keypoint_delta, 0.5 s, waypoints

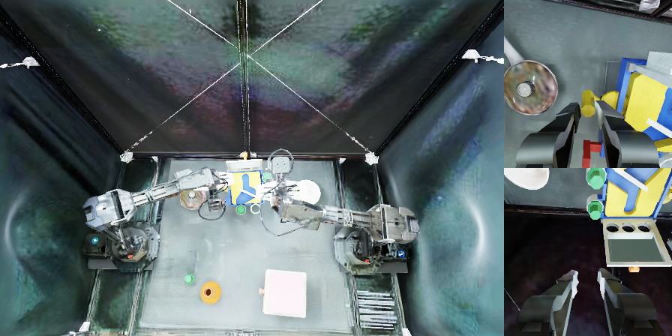R 76 894 360, -4 72 69, -100 0 -5, 21. L -154 1068 426, -1 96 28, 99 -3 15, 15. Camera 1241, -1 91 41, 100 1 0

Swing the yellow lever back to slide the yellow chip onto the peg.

R500500500504500500495499500 L522495517482505485516497512
